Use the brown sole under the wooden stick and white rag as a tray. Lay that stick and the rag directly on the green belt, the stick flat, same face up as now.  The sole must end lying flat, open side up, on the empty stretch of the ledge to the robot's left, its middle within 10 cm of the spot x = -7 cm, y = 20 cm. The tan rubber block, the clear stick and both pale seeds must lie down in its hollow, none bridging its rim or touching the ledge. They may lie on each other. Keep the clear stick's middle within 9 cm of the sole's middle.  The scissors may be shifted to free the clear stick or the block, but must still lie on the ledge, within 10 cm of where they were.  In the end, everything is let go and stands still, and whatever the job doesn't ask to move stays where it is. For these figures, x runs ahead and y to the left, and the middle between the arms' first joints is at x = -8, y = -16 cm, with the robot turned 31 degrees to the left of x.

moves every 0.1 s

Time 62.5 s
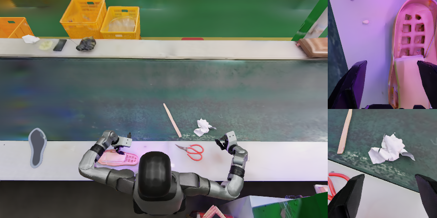C556 R581730359471559575594503535060e571702283 L443746344530595493480499402059e414694305

L537505524505509517482
L536511524506509518482
L529514520506507515474
L519513516505504512482
L508506511504502507491
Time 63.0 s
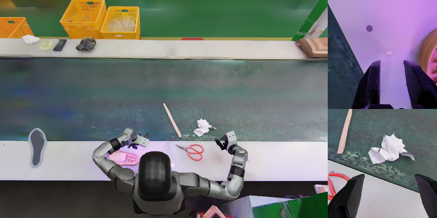C556 R581730359471559575594503535060e571702283 L457752350509600495467498405026e422701320

L503499508504501503500
L499496506503500501500
L502495506503501500500
L503495506503501499500
L503494506503501499500
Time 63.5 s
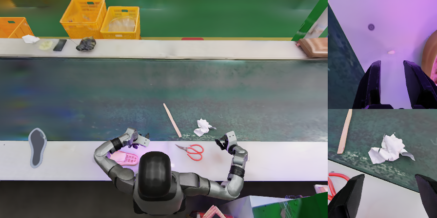C556 R581730359471559575594503535060e571702283 L457753351506600496468498405025e423701321

L503495505503501499500
L502496503
L501498502
hold
hold
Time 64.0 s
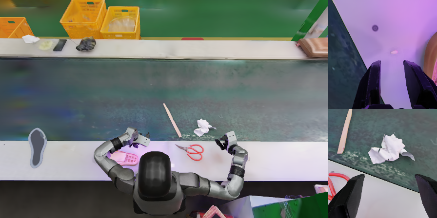C556 R581730359471559575594503535060e571702283 L457752351507600498467500406025e423701321

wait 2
L500503499500504500500
L500507498500509500500
L499511497500513500500
L498515495499515501500
L499515495499515501500
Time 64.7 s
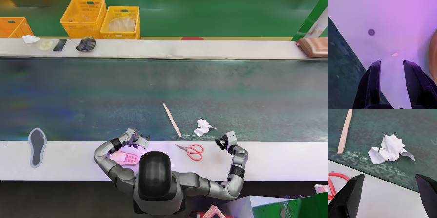C556 R581730359471559575594503535060e571702283 L457755351507600498453502412025e423701320

L499514495499514500500
L500513495499509500500
L500513496498505500500
L500512497e502500502
L500512497e502500502
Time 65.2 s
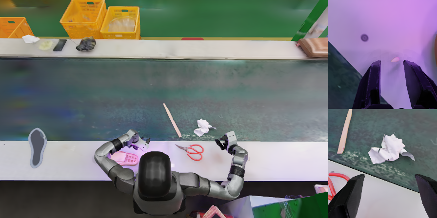C556 R581730359471559575594503535060e571702283 L457759351506600498444502417025e424703321

L500508497
L500506496
L501503496499499500475
L501503496499500500475
L501503496498500500489
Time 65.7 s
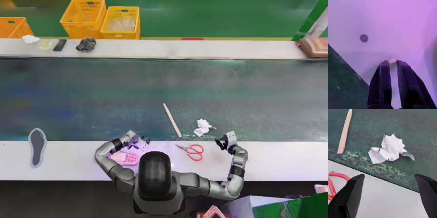C556 R581730359471559575594503535060e571702283 L457760351506600499444502417009e424702321

L500503496498500500492
L500503496498500500492
L500503496498500500492
L500494497
L500485497
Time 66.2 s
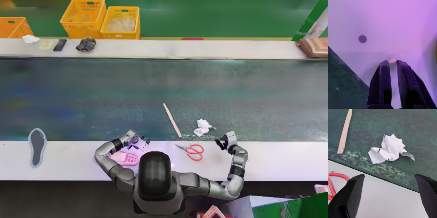C556 R581730359471559575594503535060e571702283 L457760350506600497444500417009e424702321

L500473498
L502466502
L502468502
L502474501
L501484501
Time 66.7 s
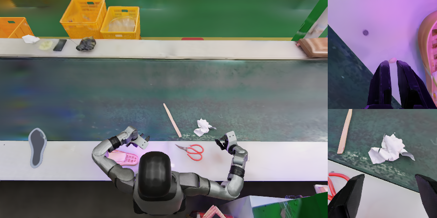C556 R581730359471559575594503535060e571702283 L457749350505600496444499417009e422697320

L502491502
L501495503e500493500
L501495503e500493500
L500497502
hold
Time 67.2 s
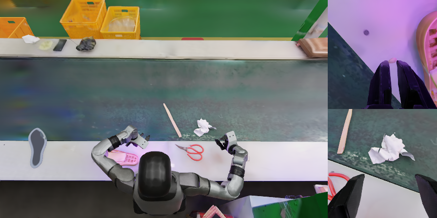C556 R581730359471559575594503535060e571702283 L457748350505600495444499417009e423695321

L500498502
L501498502
L501498501
hold
hold
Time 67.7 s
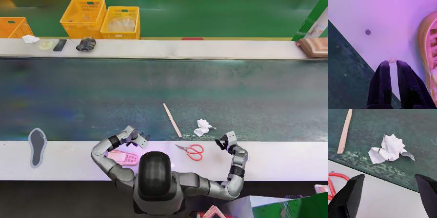C556 R581730359471559575594503535060e571702283 L457747350506600496444500417009e422695320

hold
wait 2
L486501495500498500492
L474501491500496500492
L456502483500493499492
L449502480500493499492
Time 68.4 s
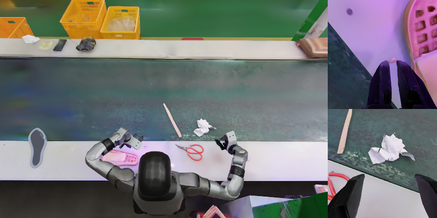C556 R581730359471559575594503535060e571702283 L444747347505600497451500413009e417692313

L441502477500492499492
L442502478500492498492
L438502478500491498492
L438503477500491498492
L440503477500491499492
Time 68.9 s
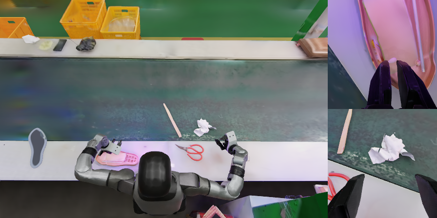C556 R581730359471559575594503535060e571702283 L417748338507600499464501407009e412687298

L442503478500491499492
L457512483499493499492
L469520487499495500492
L485523492499497500492
L489521493498498502492
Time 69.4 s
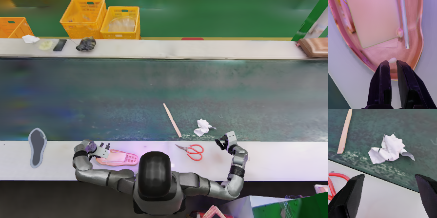C556 R581730359471559575594503535060e571702283 L403754334509600500471503404009e412689299

L494514494498499501514
L494507493498499501507
L495503493
L496503494
L495503493498499502500
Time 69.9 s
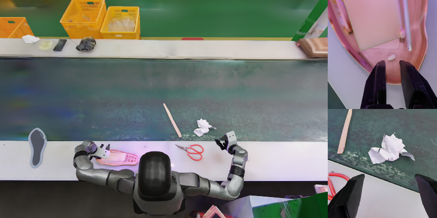C556 R581730359471559575594503535060e571702283 L403756334509600500471503404016e412691299

L495503493498498502500
L496501495
L498501497
hold
hold
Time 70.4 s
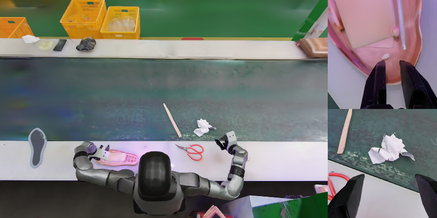C556 R581730359471559575594503535060e571702283 L402757333507600499472501404016e412690299

hold
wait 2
L501486500
L501472500
L514467504
L528471507
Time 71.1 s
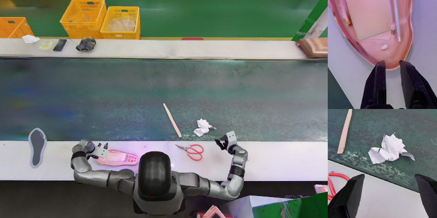C556 R581730359471559575594503535060e571702283 L403748333506600499474501404016e412686296

L542483509500502498500
L550492510
L556498511
L557499511500501500500
L558500511
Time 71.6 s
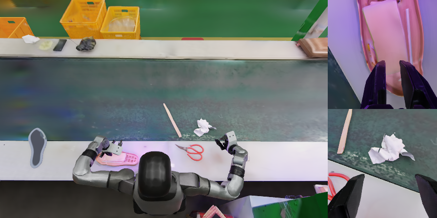C556 R581730359471559575594503535060e571702283 L424745336507600499472501404016e412684296

L558499511500502500500
L556499510
L554498510
L554498510
L554498510502500501500
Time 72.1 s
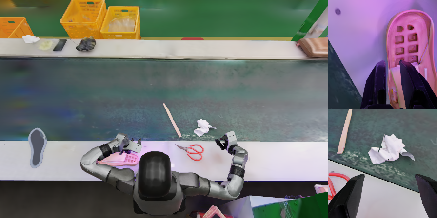C556 R581730359471559575594503535060e571702283 L450746339508600497470500405016e417691310

L557498511e528522549
L559498512502500501500e539520551
L562499515
L561500516503499501500
L560508515502498502506
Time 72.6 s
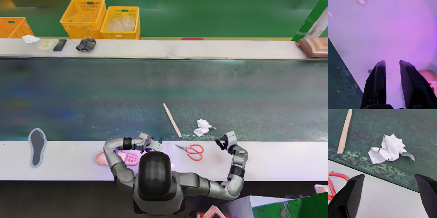C556 R581730359471559575594503535060e571702283 L479747341507600496466499406017e436699330

L560512516502498501506
L548511516503498501506
L536508515503499500500
L519502511503499500500
L510498507503500499500
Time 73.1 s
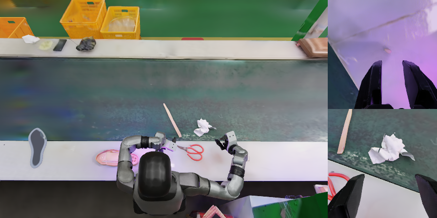C556 R581730359471559575594503535060e571702283 L495753345505600496469498405023e454704335

L505495505503501499500
L506495503503502499500
L506495503503502499500
L506495503503502499500
L504496502502502499500
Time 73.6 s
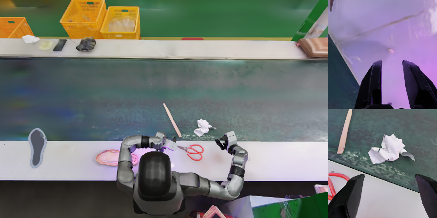C556 R581730359471559575594503535060e571702283 L496752345505600498469499405023e455703335

L503497501
L502498500
L501499500
hold
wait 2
L501507499
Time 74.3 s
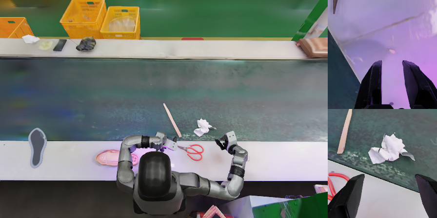C556 R581730359471559575594503535060e571702283 L496752346506600498467500405023e455703335

L501515498
L500519497
L499518498
L499515499
L499512500
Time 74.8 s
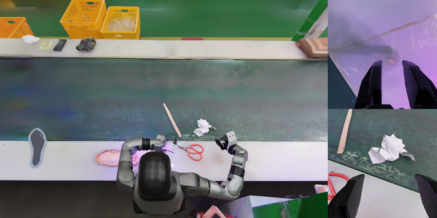C556 R581730359471559575594503535060e571702283 L497758345507600498467501406023e455707334

L498510500
L498510500
L498508500
L499505500
L499503499500500501477
